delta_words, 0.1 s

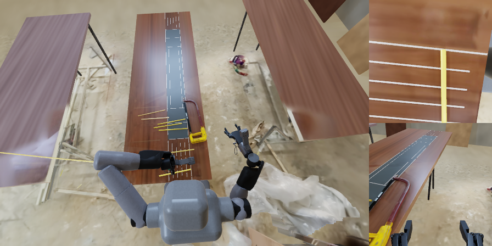R 304 996 423, -31 28 91, 95 -2 33, 70. L -95 1142 173, 1 100 0, 20 0 -98, 36. Camera 1190, -1 91 42, 100 1 0

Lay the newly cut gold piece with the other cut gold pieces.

L right 4 down 7 near 5 tipleft 1 close 1
